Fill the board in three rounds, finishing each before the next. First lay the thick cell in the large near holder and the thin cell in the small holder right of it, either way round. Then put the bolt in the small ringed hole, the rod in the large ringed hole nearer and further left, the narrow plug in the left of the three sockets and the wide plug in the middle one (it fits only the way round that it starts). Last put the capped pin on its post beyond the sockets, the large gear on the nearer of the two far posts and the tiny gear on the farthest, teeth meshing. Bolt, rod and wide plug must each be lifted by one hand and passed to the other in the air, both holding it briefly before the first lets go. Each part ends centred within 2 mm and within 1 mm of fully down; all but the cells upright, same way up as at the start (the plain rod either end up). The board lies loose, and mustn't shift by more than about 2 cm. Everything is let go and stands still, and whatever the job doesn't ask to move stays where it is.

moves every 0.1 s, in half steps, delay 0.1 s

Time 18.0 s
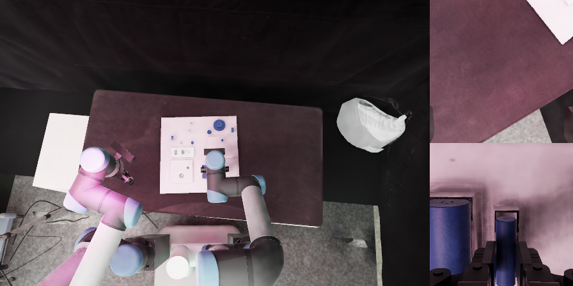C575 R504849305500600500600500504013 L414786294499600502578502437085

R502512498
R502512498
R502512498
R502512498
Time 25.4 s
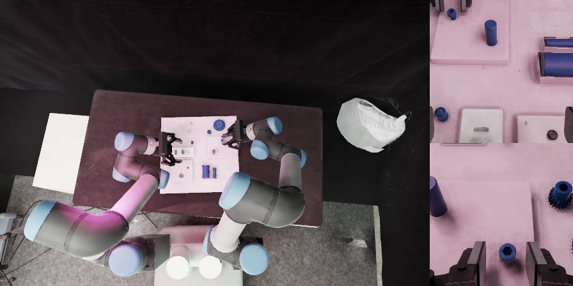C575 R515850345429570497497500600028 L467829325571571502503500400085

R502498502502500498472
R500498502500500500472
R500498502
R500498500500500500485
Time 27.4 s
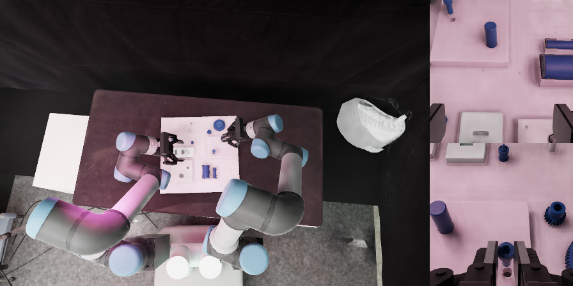C575 R513841344429570497497500600011 L469830325571571502503500400063

R383476421 L562546503500502500476
R369488410 L546534500500502500486
R362496405 L530522502500500500486
R381498417 L516512501
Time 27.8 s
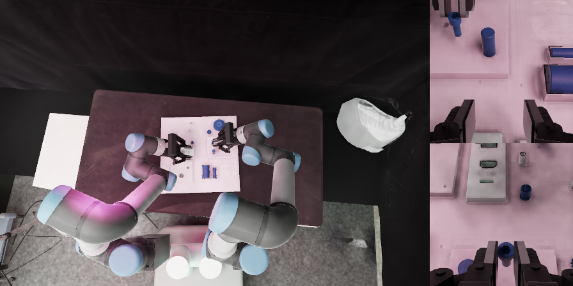C575 R501837336429570497497500600011 L476836325571571502503500400032

R402500429 L508506501
R434502451 L504504502
R459502469 L502504502
R478502482
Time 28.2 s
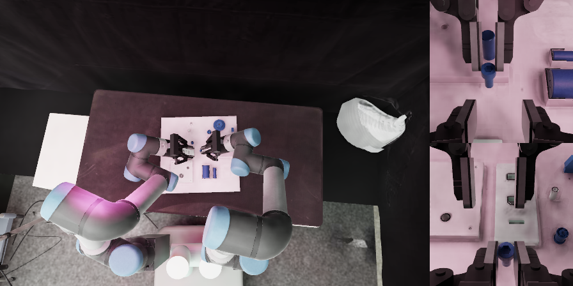C575 R489837328429570497497500600011 L478837326571570502503500400031

R489502491
R496502494
R498502496
hold
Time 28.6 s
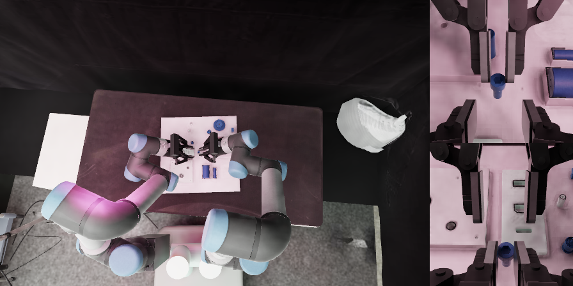C575 R487837326429570497497500600011 L478837326571571502503500400031

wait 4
L504502500
L508504499
L516510499
L522514500
L524518500
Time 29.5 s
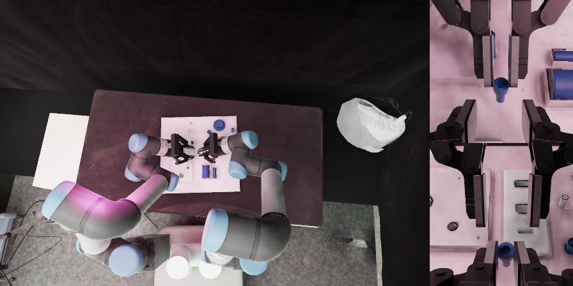C575 R486837326429570497497500600011 L479837326571571502503500400031

L522518500
L518514501
L514512501
L510508499
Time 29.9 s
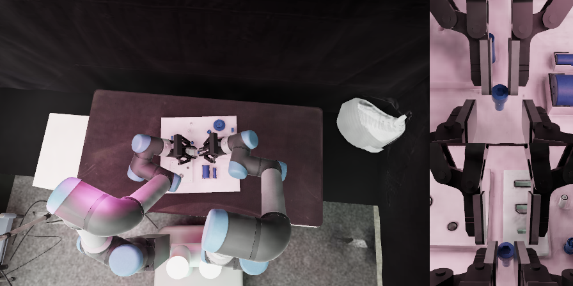C575 R487837326429570497496500600011 L481839326571571502503500400031

L506504500
L504502500
hold
hold
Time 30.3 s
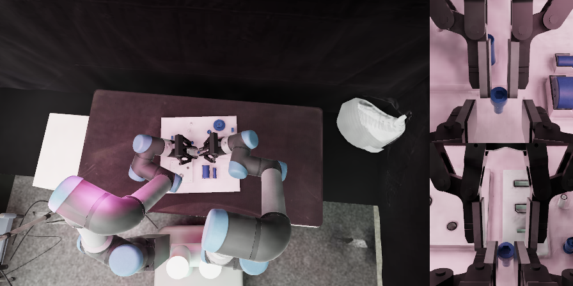C575 R487837326429570497497500600011 L482840326571571502503500400031

hold
L500500500500500500469
L500500500500500500469
L500500500500500500469
hold
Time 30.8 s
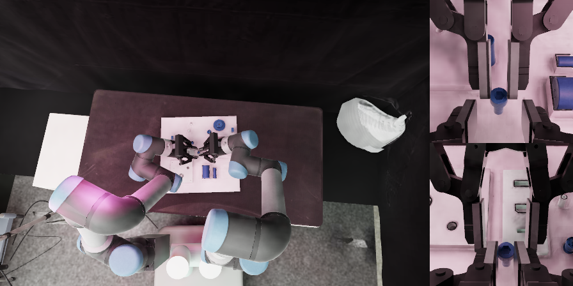C575 R487837326429570497497500600011 L482840326571571502503500400024

L500500500500500500483
L500500500500500500489
L500500500500500500489
L500500500500500500489
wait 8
R500500500502500500517
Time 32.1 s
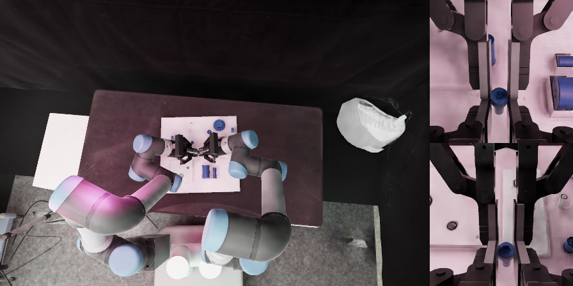C575 R487837326429570497497500600011 L482840326571571502503500400011

R500500500502500500517
R500500500502500500517
R500500500500500500517
R500500500500500500511
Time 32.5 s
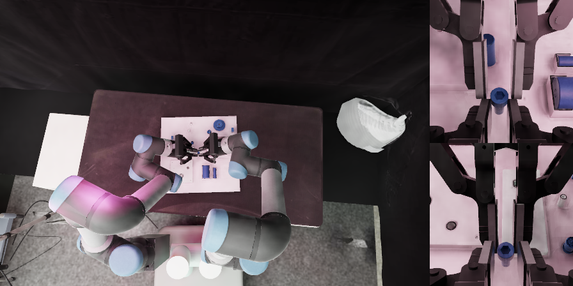C575 R487837326429570498497500600023 L482840326571571502503500400011

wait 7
R508492499
R514484501
R542476505 L496502496
R567468509 L494502494
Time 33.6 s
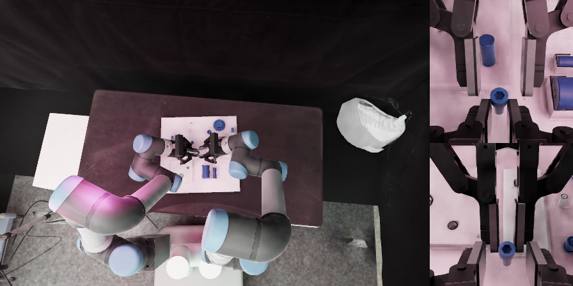C575 R487837326429570497497500600028 L482840326571571502503500400011

R600478518 L476508474
R624490524 L458514453
R618500525 L436524429
R606508522 L419532410
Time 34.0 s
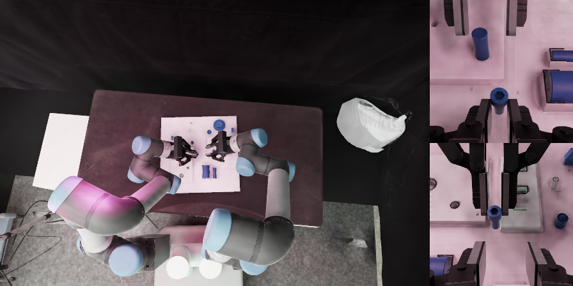C575 R497834328429570497497500600028 L480841323571571502503500400011

R574508516 L423540416
R547506510 L434544427
R527504506 L454540449
R514502505 L471536468
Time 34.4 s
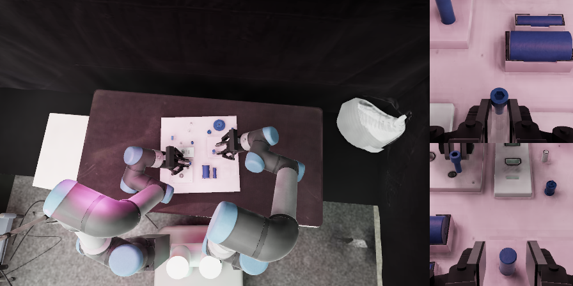C575 R507835330429570498497500600028 L472846314571571502503500400011

R508502503 L485526483
R504500502 L491516491
L496510494
L496506496
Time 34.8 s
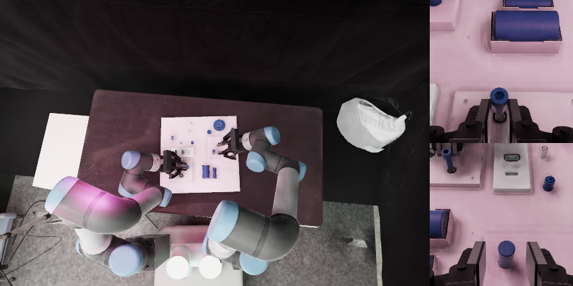C575 R509835330429570498497500600028 L469849311571570502503500400011

L496504498
L496504498
hold
hold
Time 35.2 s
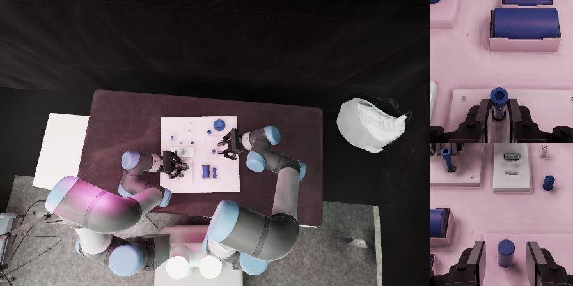C575 R509835330429570498497500600028 L469849311571571502503500400011

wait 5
L502500500
L502502500
L502504500
L500506500
L500506500
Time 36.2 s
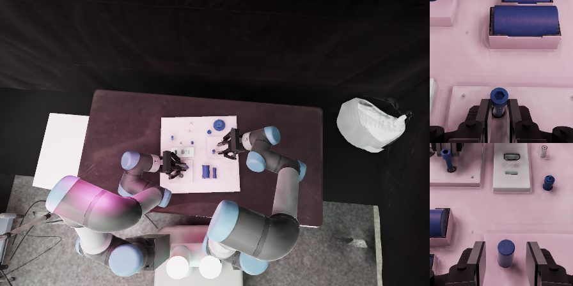C575 R509835330429570498497500600028 L469850311571571502503500400011

L500506500
L500506500
L500506500
L500506500
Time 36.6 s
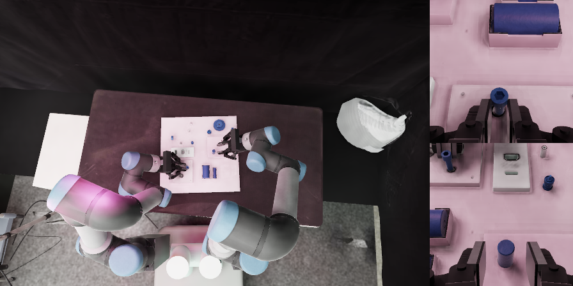C575 R509835330429570498497500600028 L469850311571571502503500400011

L500506500
L500506500
L500506500
L500506500
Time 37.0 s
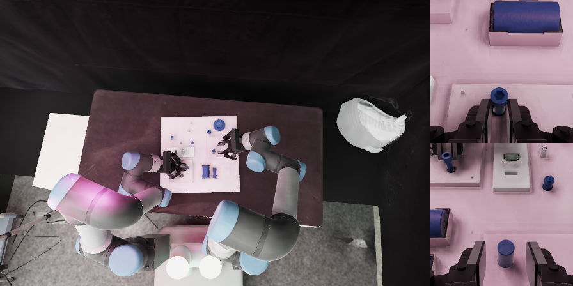C575 R509835330429570498497500600028 L469851311571570502503500400011

L500506500
L500506500
L500504500
hold
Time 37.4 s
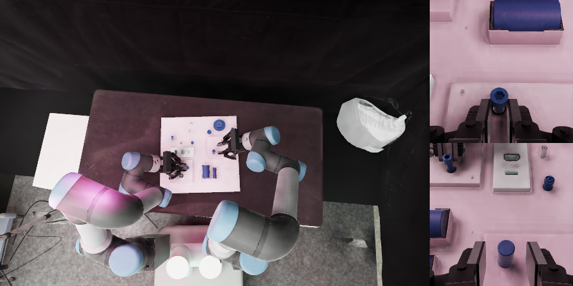C575 R509835330429570498497500600028 L469852311571570502503500400011

hold
hold
L500502500500500500514
L500502500500500500511
L500500500500500500511
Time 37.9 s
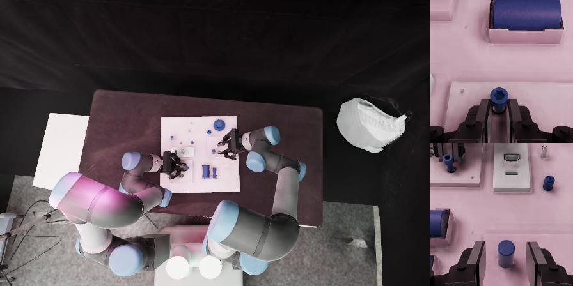C575 R509835330429570498497500600028 L469852311571571502503500400011

L500500500500500500511
L496496500
L492492499
R498514500 L484482499
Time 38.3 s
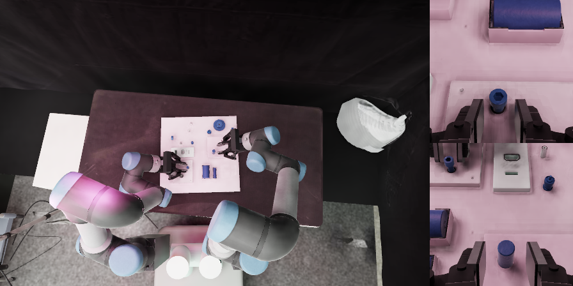C575 R509835330429570498497500600028 L469852311571571502503500400022

R496526500 L478474500
R486548501 L485458507
R478566502 L495446516
R476564500 L521430532
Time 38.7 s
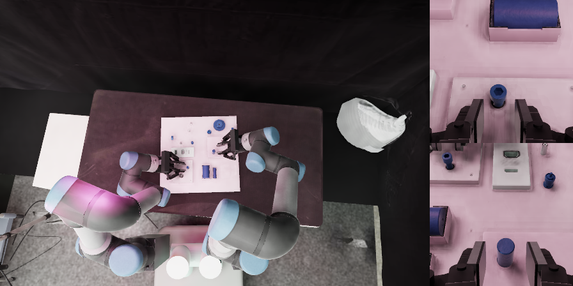C575 R508838330429571498497500600028 L467850311571571502503500400022

R474556500 L542416547
R478540500 L550422546500500500512
R484528499 L549430542500500500512
R490516499 L537450531500500500512
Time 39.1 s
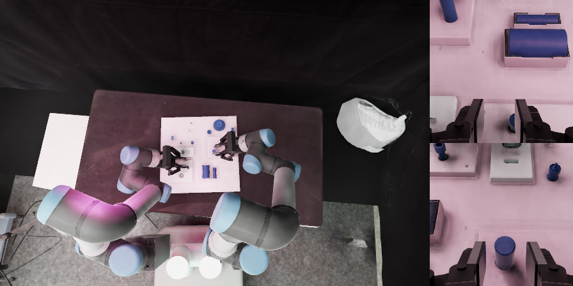C575 R505844330429571498497499600028 L470841315571571502503499400022

R494510498 L524466520502500500512
R496506498 L513480513
R498506498 L507488508
R498504498 L502492504
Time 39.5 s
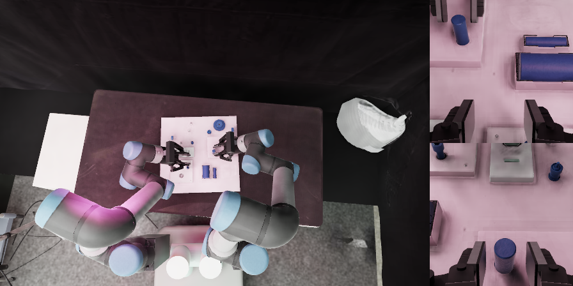C575 R504845330429571498497499600028 L474837318571571501503499400034

L502492504
L502494502
L500496502
hold
